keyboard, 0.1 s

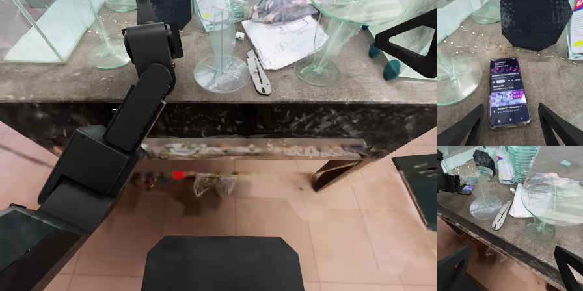R 248 137 254, -42 50 75, 87 -1 49, 99. L -149 282 449, -22 51 83, 97 1 26, 66. Base. Camera 354, 1 86 50, 100 -1 0

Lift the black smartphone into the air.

L> d1 f3 w2 q1 z34
